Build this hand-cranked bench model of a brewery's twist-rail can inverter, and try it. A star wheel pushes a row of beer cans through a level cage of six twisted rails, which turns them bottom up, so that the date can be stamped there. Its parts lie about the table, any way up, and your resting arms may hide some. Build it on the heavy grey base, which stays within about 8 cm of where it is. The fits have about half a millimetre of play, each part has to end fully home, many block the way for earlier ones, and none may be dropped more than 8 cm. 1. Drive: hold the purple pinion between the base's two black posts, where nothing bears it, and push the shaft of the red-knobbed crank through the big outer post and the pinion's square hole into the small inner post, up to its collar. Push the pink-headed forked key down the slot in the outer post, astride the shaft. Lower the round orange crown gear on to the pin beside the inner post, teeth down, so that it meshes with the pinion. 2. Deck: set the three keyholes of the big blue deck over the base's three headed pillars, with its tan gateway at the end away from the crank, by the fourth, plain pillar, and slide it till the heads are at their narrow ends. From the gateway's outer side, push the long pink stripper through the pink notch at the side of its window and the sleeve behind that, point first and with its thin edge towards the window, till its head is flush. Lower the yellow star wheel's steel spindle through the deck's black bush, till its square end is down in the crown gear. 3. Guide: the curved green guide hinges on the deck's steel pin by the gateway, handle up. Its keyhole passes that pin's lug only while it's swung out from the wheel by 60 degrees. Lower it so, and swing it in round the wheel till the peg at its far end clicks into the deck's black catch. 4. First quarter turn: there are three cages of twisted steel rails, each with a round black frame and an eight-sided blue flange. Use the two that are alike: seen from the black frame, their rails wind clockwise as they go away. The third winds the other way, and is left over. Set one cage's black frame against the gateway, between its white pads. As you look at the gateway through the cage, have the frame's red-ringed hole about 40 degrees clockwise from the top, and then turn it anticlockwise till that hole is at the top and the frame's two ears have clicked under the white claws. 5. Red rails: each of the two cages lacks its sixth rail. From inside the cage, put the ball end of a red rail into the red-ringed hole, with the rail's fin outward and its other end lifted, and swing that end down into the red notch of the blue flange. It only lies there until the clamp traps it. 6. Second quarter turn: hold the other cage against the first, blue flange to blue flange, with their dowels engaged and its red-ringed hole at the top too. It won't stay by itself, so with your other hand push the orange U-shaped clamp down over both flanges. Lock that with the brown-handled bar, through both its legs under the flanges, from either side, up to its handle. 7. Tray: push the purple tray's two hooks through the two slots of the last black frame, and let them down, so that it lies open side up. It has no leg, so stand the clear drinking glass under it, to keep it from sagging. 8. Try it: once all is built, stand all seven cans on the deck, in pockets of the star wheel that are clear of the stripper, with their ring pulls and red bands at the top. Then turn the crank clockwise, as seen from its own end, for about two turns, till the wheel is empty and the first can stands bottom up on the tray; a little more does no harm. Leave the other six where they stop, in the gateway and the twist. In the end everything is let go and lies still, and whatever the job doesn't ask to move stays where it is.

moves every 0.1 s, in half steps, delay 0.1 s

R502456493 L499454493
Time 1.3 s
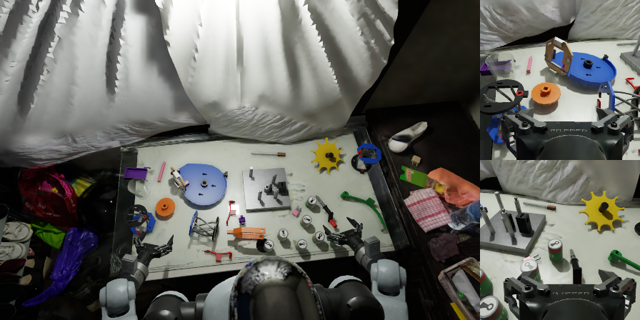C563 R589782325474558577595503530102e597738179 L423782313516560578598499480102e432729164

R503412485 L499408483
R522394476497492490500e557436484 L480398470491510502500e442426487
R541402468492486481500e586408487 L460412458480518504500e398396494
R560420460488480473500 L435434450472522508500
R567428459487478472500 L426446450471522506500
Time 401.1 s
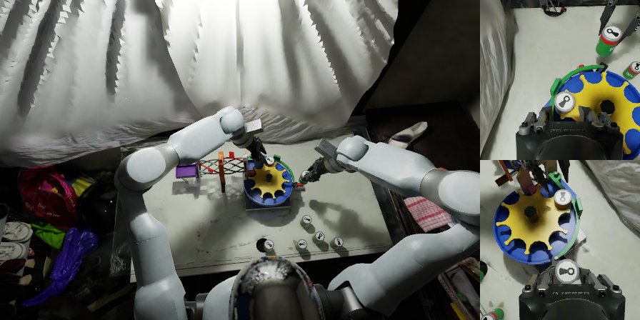C563 R556760363468593521556501583040e615632290 L529764382546589504506501400045e434664317

R455500543500492497490 L506494500
R445498549502490499490 L506494500
R459498535500492500490 L506492500
R468498530500494500490 L504494502
R469498529501494502490 L503496500
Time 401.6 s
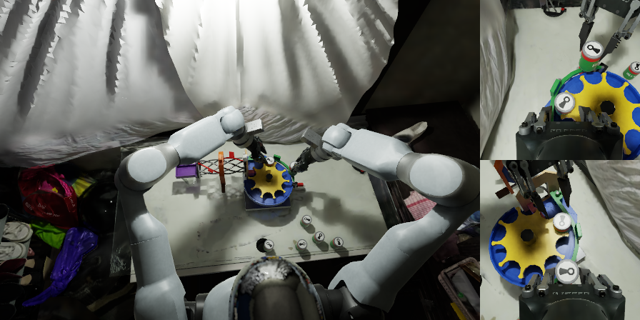C563 R548761371469593519551500586040e606632298 L529764382547588504506501400045e435663317

R468496527
R474498522498496501490e467498520
R477498517e466496516
R486498514502496499490
R491500511
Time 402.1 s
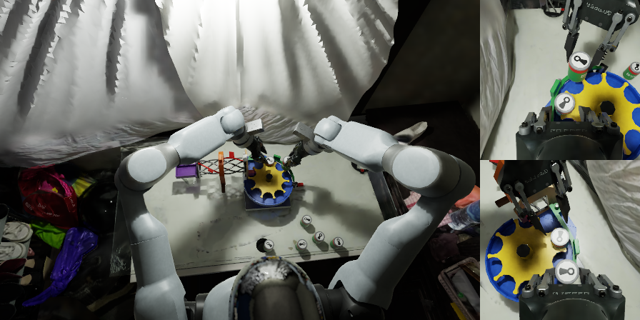C563 R541761376467593517548500588040e599633303 L529764382547588504506501400045e435663317

R489500509
R486498509
R484496509498498501490
R485496507
R491498505
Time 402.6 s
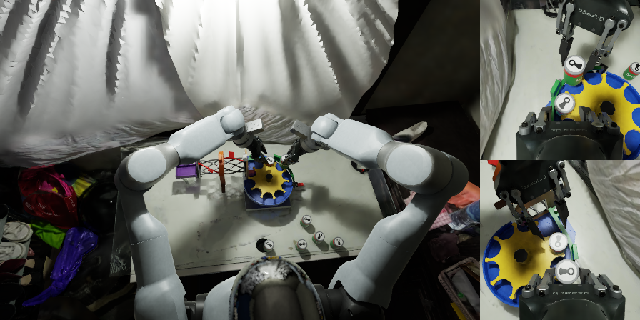C563 R540761378467593517547500588040e597633305 L529764382547588504506501400045e435663317

R494498502
R494498500
R494498500
R494498500
R496498498
R496498498
R494498500
R494498500
R496498498
R496498498
R496498498
R496498498
R496498498
R496496501
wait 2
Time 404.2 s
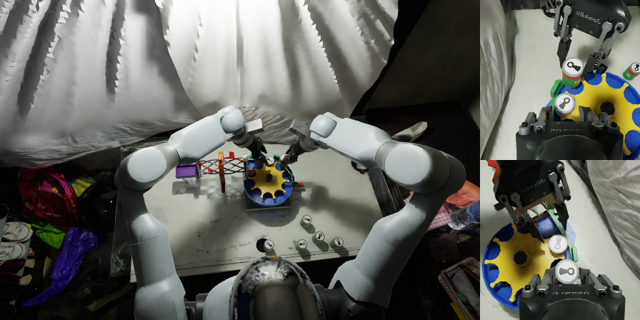C563 R539760379467593517546501589040e597634306 L529764382547588504506501400045e435663317

hold
R497500503
R495502504
R497506503
R500512500
R500514500
R500514500
R500510500
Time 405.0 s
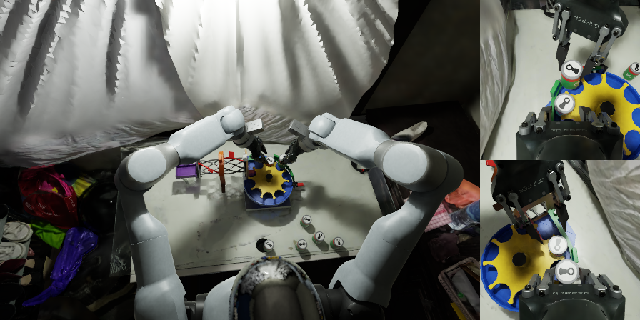C563 R538762379467593517546501589040e596635307 L529764382547588504506501400045e435663317

R500506500
R500504500
R496502495
R492502491
R492500491
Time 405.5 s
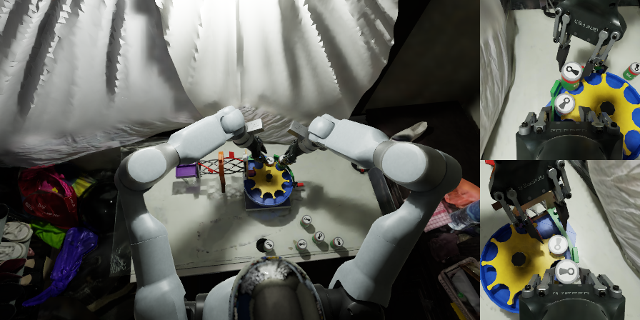C563 R538763379467593517547501589040e596635307 L529764382547588504506501400045e435663317

R492498491
R492498491
R492500491
R497502497
R500504500
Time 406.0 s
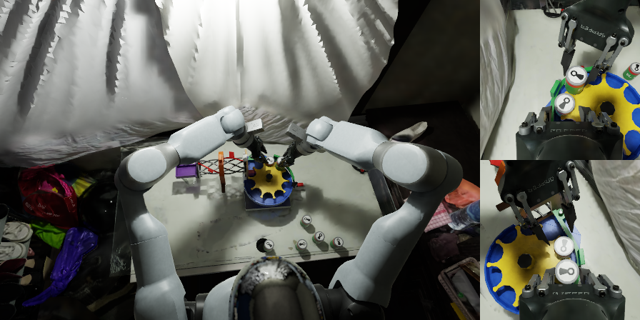C563 R536763377467593517546501589040e596635307 L529764382547588504506501400045e435663317

R500508500
R500512500
R500512500
R500512500
R500514500
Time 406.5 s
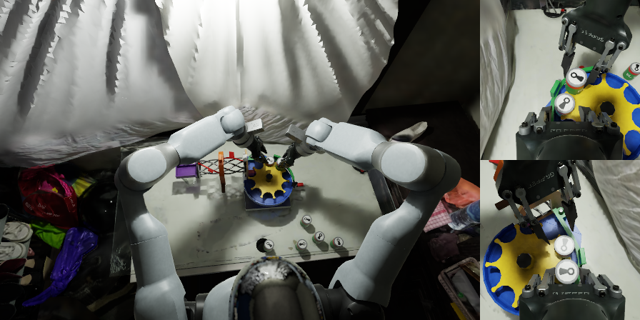C563 R536765377467593517546501589040e596635308 L529764382547588504506501400045e435663317

R500514500
R500512500
R501512502
R501512502
R501514502
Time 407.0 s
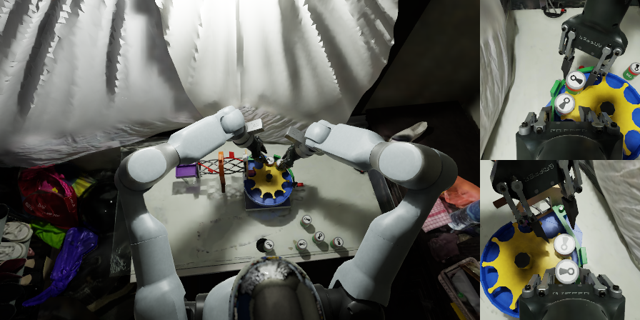C563 R536768377467593516546501589040e596637309 L529764382547588504506501400045e435663317

R500514500
R502512499
R502508499
R502506499
R502504499
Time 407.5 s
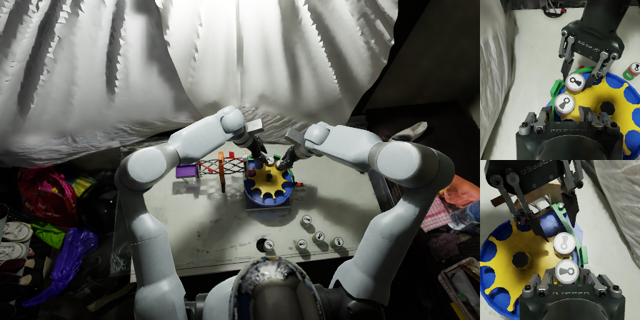C563 R536771377467593517547501589040e596638310 L529764382547588504506501400045e435663317

R503504500
hold
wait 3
R501500502502500499514
R500500500502500499506
hold
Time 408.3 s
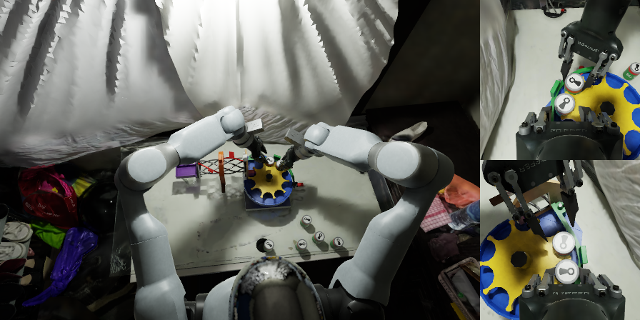C563 R536771377467593517546500589043e596638310 L529764382547588504506501400045e435663317

hold
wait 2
R506474495
R514448491
R527456470499496496500
R536480446497492490500
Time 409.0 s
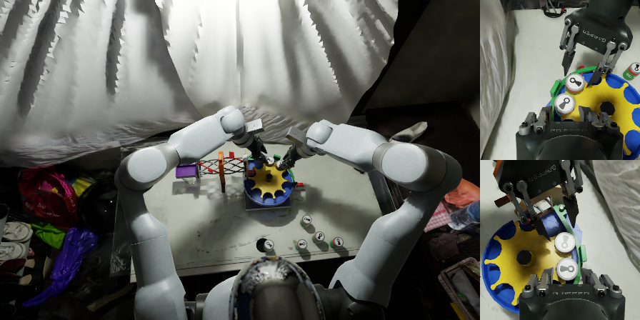C563 R538765375468593517546499589045e597635307 L529764382547588504506501400045e435663317

R529494447495492491500
R526504450496492493508
R532516442495492491508
R534520435494492490506
R534524438495490488500
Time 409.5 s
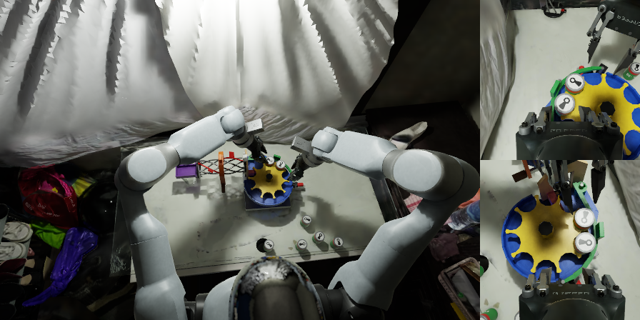C563 R547766360476596511538499593053e598629300 L529764382547588504506501400045e435663317

R532528439495490488500
R531530437495490488500
R531532440497490490500
R531536440495492491500
R531536440494492490500
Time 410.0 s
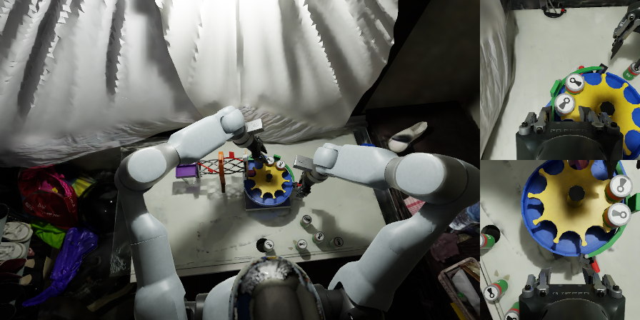C563 R554773347484598507530498595053e598627298 L529764382547588504506501400045e435663317

R529540441495492488500
R529544441495492488500
R528542443495492491500
R517528462496494495500e505510509
R511524470496496495500
